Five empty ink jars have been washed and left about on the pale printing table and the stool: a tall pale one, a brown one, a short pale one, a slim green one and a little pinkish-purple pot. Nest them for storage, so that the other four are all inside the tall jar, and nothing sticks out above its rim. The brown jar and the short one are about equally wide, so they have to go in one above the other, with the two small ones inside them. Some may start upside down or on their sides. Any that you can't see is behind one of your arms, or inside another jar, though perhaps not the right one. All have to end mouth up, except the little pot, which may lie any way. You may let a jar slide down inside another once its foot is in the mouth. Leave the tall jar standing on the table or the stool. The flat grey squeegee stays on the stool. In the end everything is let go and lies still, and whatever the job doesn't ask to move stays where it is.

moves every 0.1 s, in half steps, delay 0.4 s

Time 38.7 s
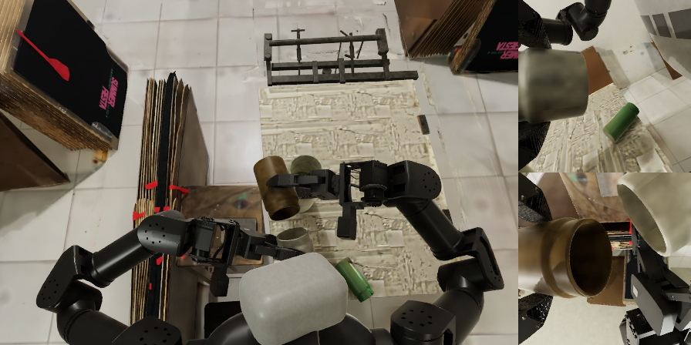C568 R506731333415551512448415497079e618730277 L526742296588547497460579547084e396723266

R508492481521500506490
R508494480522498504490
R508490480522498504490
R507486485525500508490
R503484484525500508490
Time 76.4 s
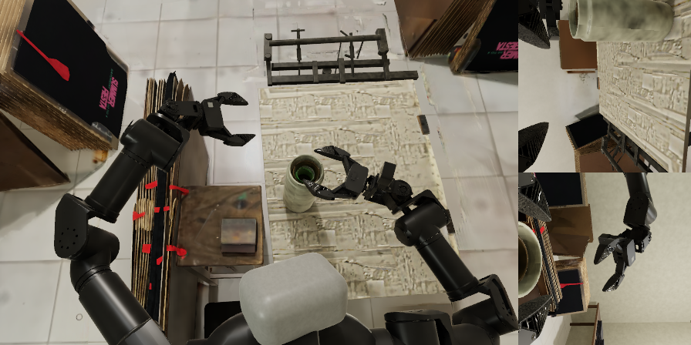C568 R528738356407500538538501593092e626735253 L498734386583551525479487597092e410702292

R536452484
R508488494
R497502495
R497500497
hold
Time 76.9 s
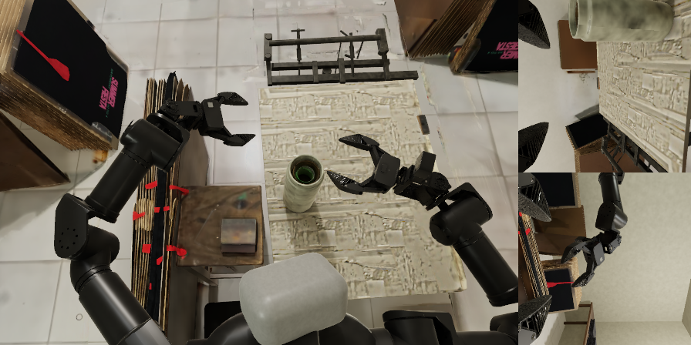C568 R541715351407499538538500593092e637719248 L498734386583551525479487597092e410702292

hold
hold
hold
hold
hold
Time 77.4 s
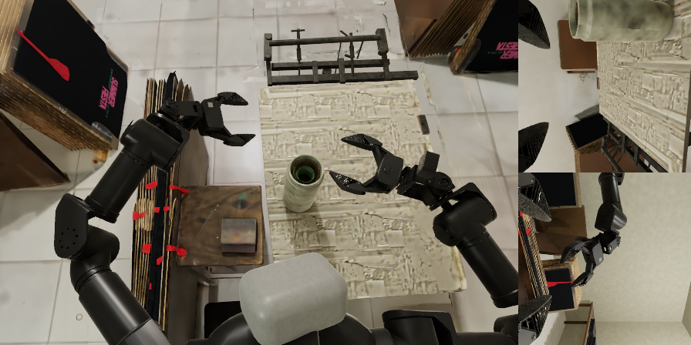C568 R542714351407500538538499593092e638717248 L498734386583551525479487597092e410702292

hold
hold
hold
hold
hold
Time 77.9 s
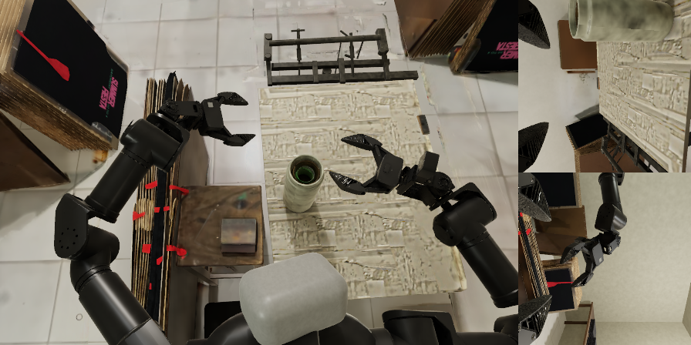C568 R541714351407500538538499593092e638717248 L498734386583551525479487597092e410702292

hold
hold
hold
hold
hold
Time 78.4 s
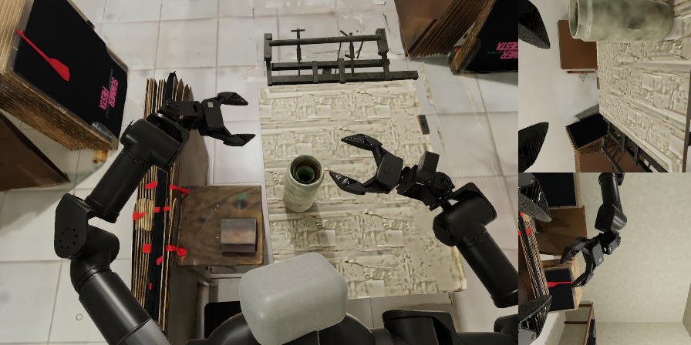C568 R541714351407500538538499593092e638717248 L498734386583551525479487597092e410702292

done
